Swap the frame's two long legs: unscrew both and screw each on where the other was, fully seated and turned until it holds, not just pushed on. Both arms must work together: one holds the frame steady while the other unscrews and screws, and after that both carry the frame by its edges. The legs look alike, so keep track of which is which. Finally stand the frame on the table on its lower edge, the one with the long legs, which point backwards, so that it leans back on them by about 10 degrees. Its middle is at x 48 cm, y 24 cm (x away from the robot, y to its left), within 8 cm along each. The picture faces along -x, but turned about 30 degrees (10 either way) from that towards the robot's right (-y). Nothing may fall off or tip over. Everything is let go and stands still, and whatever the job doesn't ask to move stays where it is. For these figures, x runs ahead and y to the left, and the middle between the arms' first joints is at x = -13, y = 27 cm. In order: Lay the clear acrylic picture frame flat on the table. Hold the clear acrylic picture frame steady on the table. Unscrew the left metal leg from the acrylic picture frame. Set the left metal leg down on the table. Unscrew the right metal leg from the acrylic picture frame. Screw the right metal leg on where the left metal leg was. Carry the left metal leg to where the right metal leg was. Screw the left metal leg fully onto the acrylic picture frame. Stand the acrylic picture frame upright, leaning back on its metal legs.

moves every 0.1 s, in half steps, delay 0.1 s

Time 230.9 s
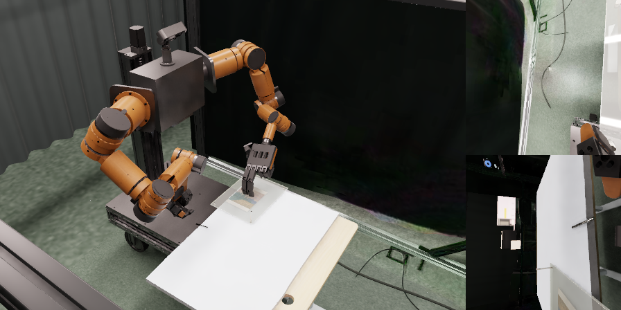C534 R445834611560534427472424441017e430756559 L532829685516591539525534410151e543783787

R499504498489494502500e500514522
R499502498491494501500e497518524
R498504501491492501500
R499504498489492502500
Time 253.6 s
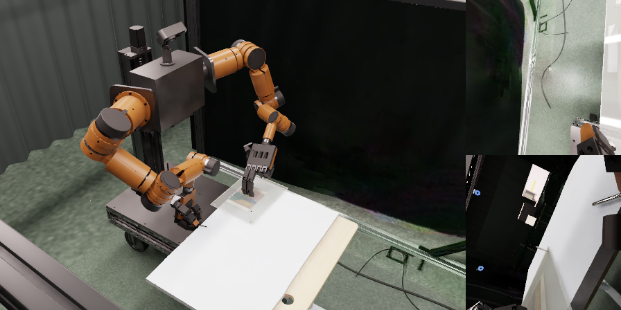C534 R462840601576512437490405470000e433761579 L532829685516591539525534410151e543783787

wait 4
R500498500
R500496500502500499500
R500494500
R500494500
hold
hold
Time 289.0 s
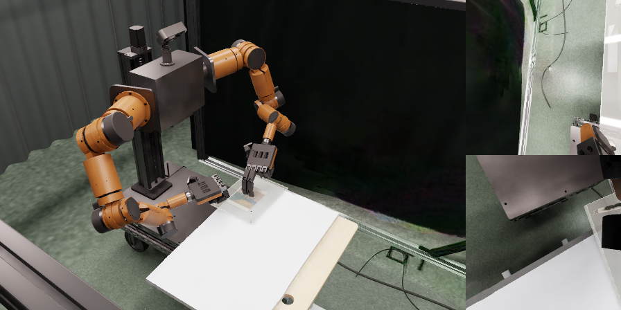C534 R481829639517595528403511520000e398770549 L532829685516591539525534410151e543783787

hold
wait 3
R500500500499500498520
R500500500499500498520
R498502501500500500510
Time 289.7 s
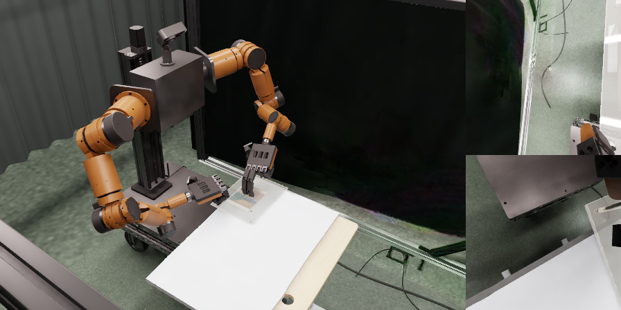C534 R481829639517595528403512520022e398770549 L532829685516591539525534410151e543783787

R500500500
hold
hold
R500498500500500500513
R500496500500500500513
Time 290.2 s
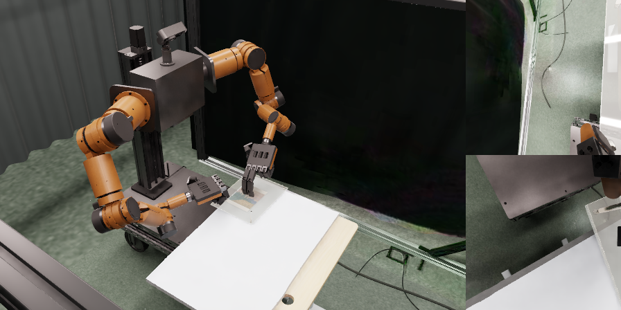C534 R481829639517595528403512520026e398770549 L532829685516591539525534410151e543783787

R501496497499498506500
R501494494500494510500
R502492492501494509500
R503492491501494509500
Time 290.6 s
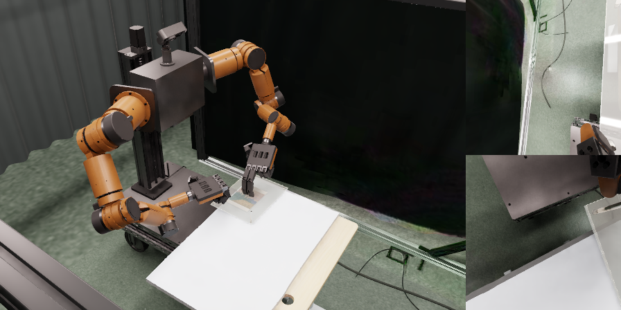C534 R481828639512595528402507517034e399767546 L532829685516591539525534410151e543783787

R502492492501494509500
R502494492500496510500
R502496496
R503496498
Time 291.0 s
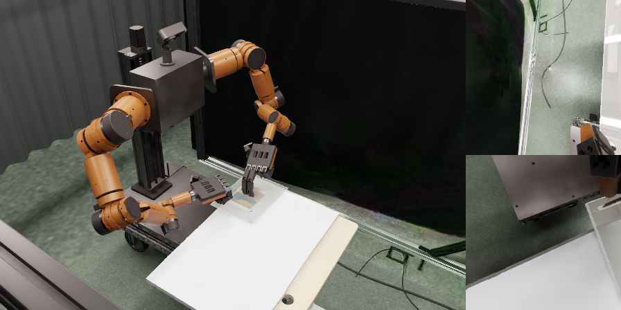C534 R481827637504596529401500513034e401764542 L532829685516591539525534410151e543783787

hold
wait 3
R499500503
R499500506
R498500504
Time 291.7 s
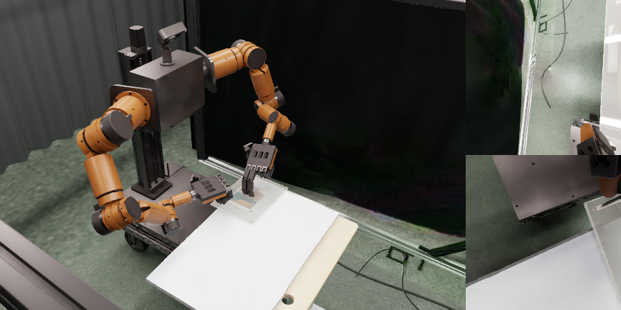C534 R481826637504596529401500513034e401764542 L532829685516591539525534410151e543783787

R498500501500500500485
R500500500500500500485
hold
hold
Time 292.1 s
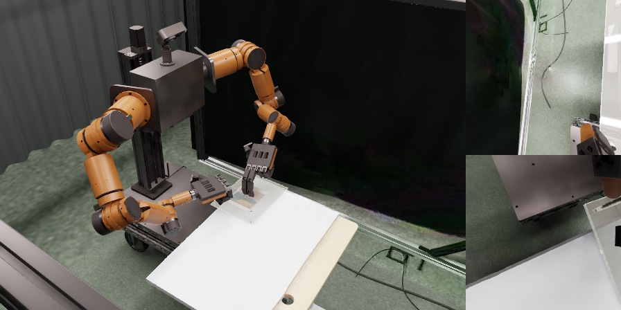C534 R481826637503596529401500513018e401764542 L532829685516591539525534410151e543783787

hold
R500502500500500500493
R500504500500500500493
R500506500
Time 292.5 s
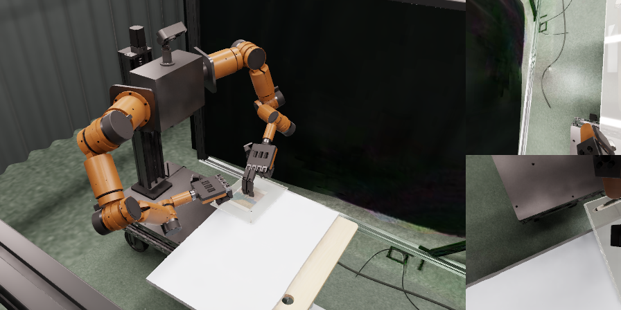C534 R481827637504596529401500513012e401764542 L532829685516591539525534410151e543783787

R500504500
R500504500
R500504500
R498504501
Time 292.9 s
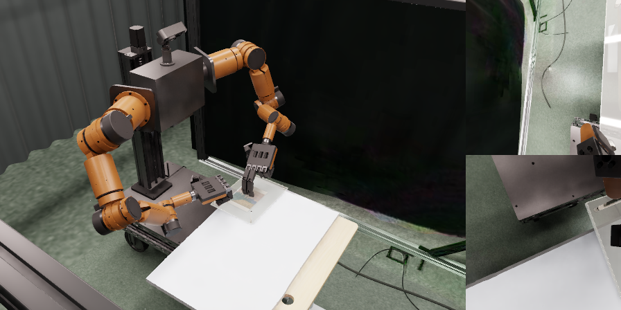C534 R481828637504596529401500513012e401764543 L532829685516591539525534410151e543783787

R498504501
R500504500500500500490
R500506500500500500490
R500506500
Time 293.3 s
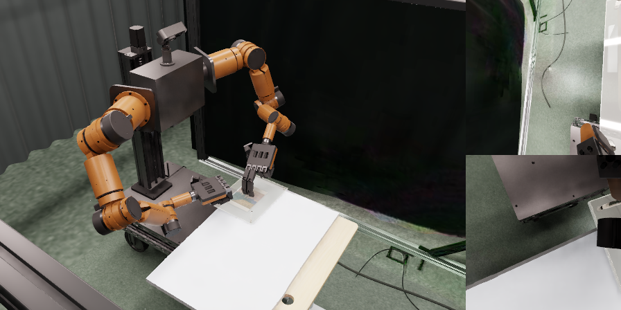C534 R481828637504596529401500513000e401764543 L532829685516591539525534410151e543783787

hold
hold
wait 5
R498500501494500494500
R498500504489500491500
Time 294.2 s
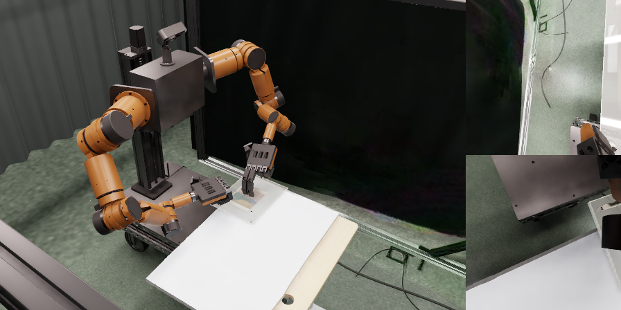C534 R481829637506596526401502513000e401765544 L532829685516591539525534410151e543783787

R498500504494500494500
hold
hold
hold
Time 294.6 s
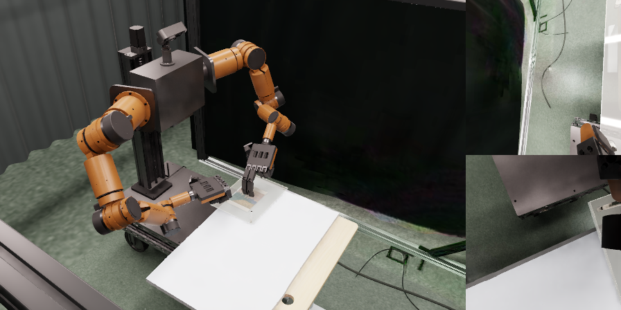C534 R481829638508597524401505513000e401766544 L532829685516591539525534410151e543783787

hold
R500502500501500502500
hold
R500502500
R500504500
R500504500
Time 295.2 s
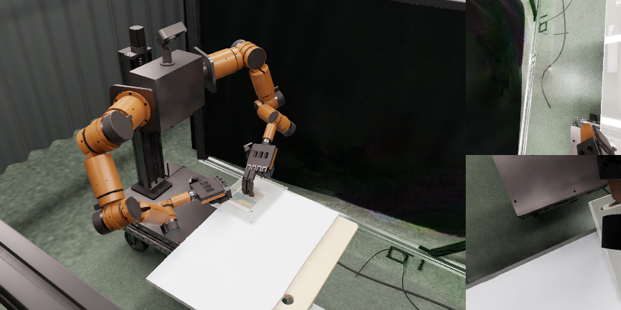C534 R481829638507597524401504513000e401766544 L532829685516591539525534410151e543783787

R500500500
hold
hold
hold
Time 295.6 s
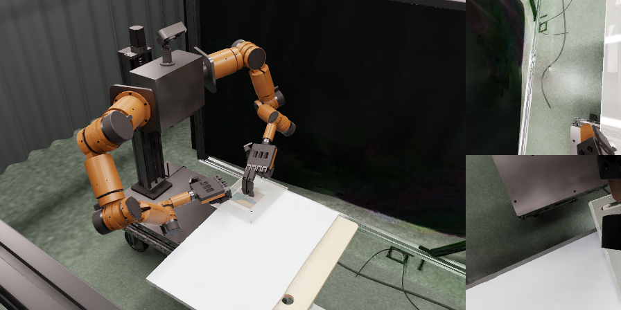C534 R481829638507597524401504513000e400766545 L532829685516591539525534410151e543783787

hold
R502502499500514500500
R501504497500528500500
R497504502503522501500
R497504502503522501500
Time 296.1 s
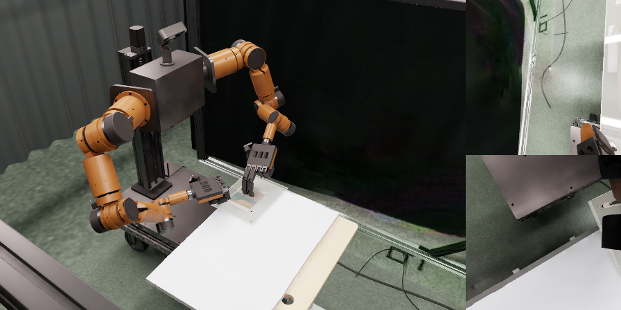C534 R481830637511597523403505525000e396770549 L532829685516591539525534410151e543783787

R499504498500528500500
R497504502501522502500
R498502504501508502500
hold
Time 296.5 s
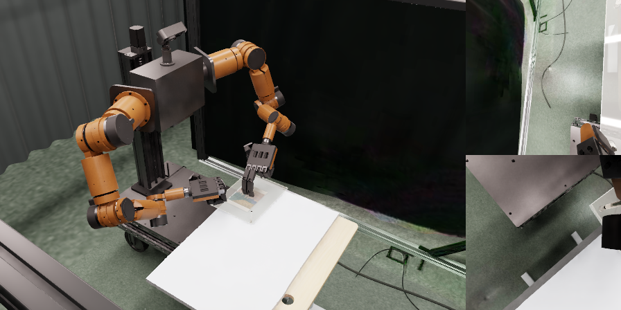C534 R481830637514597521409505541000e391776556 L532829685516591539525534410151e543783787

hold
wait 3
R500500500494500499500
R501500502488500501500
R499500503494500502500
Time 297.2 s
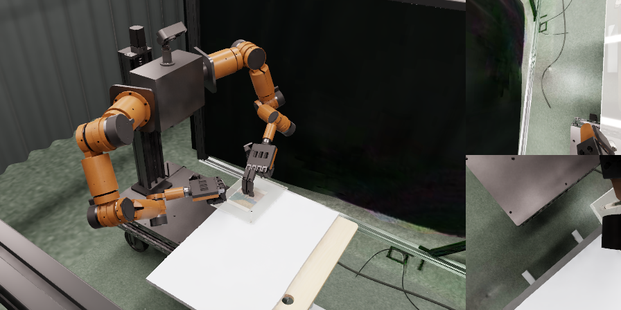C534 R481831637514597517409506541000e391776557 L532829685516591539525534410151e543783787

hold
hold
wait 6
R500500500504500499500
R499500498
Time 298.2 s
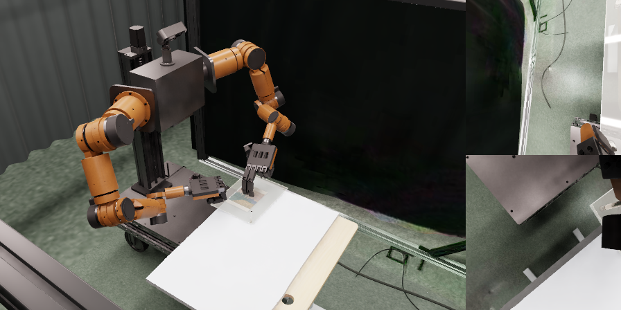C534 R481831637514598517409506541000e391776557 L532829685516591539525534410151e543783787

R501504497
hold
hold
hold
